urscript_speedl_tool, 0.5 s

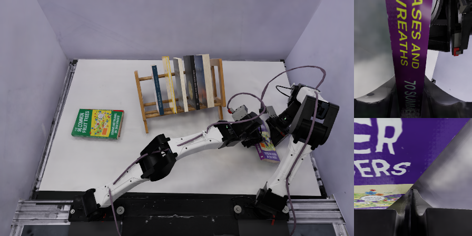R 417 940 430, -45 83 -32, 69 55 46, 0. L 339 876 417, 65 65 39, 66 -74 11, 19. Camera 953, 0 86 51, 100 0 0

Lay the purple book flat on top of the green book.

speedl(in_tool([-0.002, -0.004, 0.000, 0.01, -0.01, 0.01]), a=5) # right
rq_move(255) # right
speedl(in_tool([0.001, 0.000, 0.001, 0.00, 0.00, 0.00]), a=5) # left
rq_move(255) # left
